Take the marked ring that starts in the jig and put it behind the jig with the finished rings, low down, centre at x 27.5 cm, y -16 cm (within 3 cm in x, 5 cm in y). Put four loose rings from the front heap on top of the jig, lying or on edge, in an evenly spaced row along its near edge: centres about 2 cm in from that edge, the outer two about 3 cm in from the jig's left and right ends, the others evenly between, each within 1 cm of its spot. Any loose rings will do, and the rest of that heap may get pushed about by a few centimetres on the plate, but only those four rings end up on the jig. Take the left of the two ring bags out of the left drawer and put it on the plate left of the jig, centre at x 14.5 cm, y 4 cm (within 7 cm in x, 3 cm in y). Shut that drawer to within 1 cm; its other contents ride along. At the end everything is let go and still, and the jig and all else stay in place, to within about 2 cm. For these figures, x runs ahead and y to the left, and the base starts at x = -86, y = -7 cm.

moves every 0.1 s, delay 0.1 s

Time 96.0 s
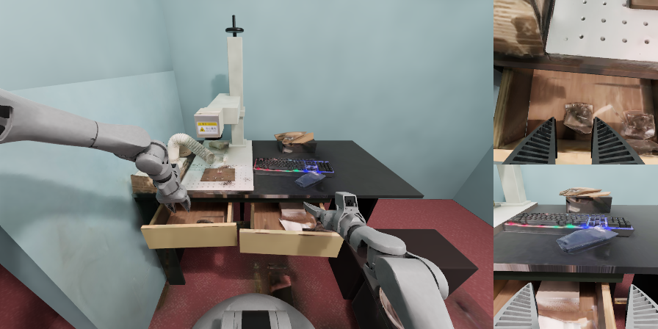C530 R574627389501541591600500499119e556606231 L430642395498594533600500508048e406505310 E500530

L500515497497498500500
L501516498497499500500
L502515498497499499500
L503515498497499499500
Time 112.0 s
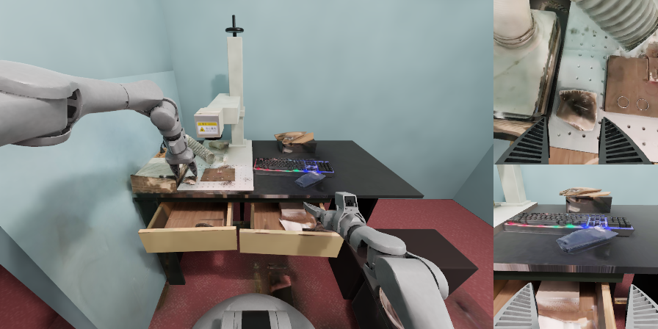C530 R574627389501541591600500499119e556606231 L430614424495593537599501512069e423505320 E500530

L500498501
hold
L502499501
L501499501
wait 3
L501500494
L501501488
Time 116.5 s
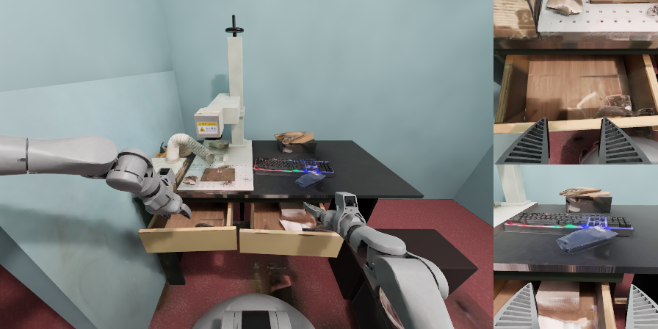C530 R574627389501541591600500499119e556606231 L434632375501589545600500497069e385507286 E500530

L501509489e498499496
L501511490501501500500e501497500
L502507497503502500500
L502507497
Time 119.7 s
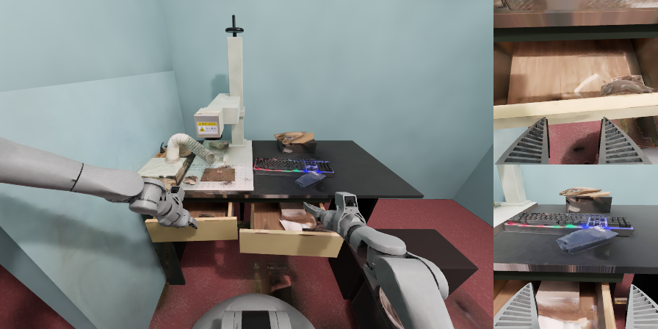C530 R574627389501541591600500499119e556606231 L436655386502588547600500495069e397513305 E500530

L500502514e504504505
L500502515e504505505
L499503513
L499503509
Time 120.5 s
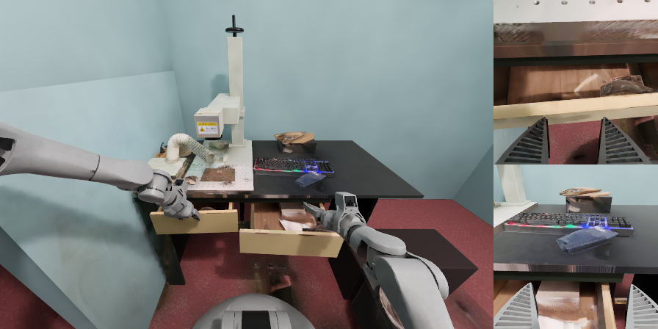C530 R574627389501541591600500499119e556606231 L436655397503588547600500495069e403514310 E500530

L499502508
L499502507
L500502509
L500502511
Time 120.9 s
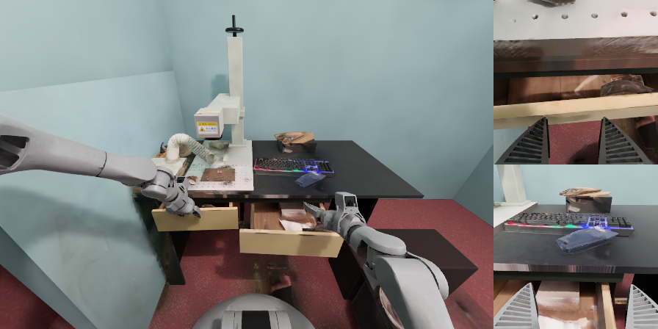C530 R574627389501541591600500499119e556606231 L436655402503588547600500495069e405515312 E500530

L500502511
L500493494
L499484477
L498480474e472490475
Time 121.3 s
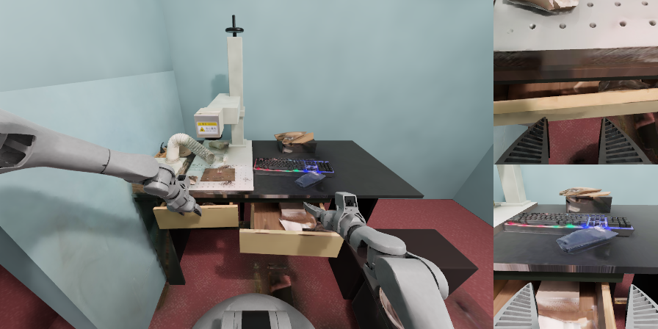C530 R574627389501541591600500499119e556606231 L436652399502589546600500495069e404514310 E500530

L498479477e473493474
L498490484
L498497495
L498501499
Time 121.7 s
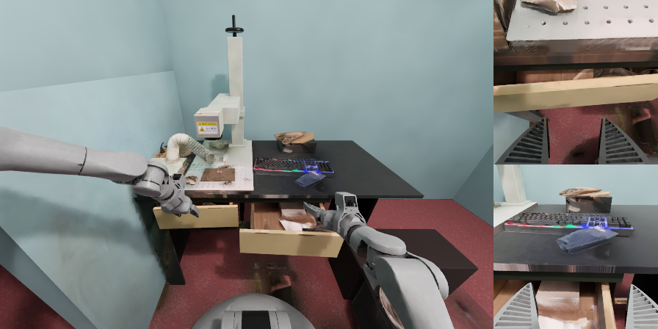C530 R574627389501541591600500499119e556606231 L436647394503588547600499495069e397511304 E500530

L498501498
L499501498
L499502499
L499501499
hold
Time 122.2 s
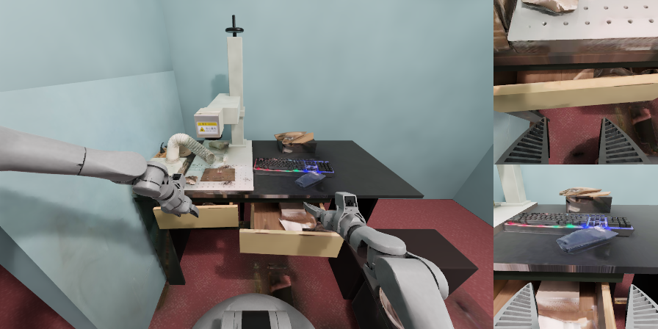C530 R574627389501541591600500499119e556606231 L436647393503588547600500495069e397511304 E500530

hold
hold
hold
hold
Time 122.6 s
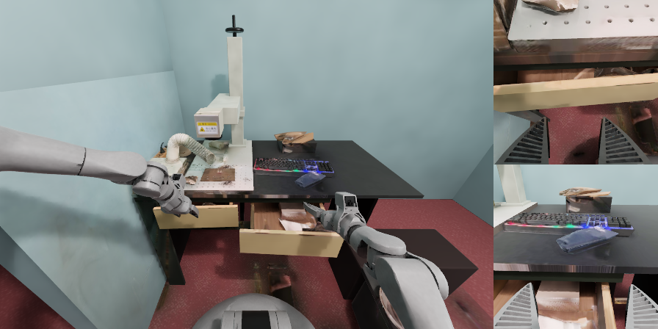C530 R574627389501541591600500499119e556606231 L436647393502588547600500495069e397511304 E500530

hold
hold
hold
hold
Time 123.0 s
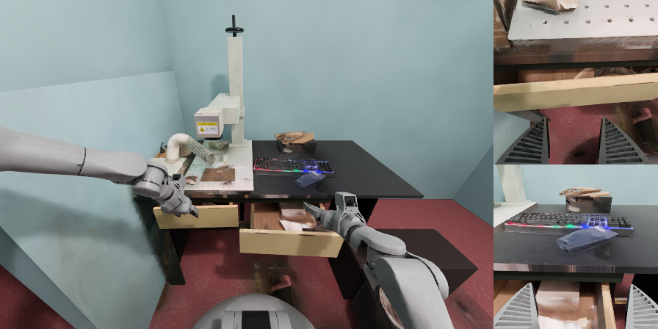C530 R574627389501541591600500499119e556606231 L436647393502588547600500495069e397511304 E500530

hold
hold
hold
hold
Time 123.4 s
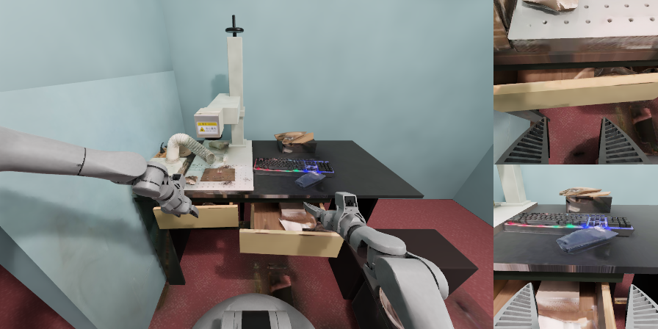C530 R574627389501541591600500499119e556606231 L436647393502588547600500495069e397511304 E500530

done
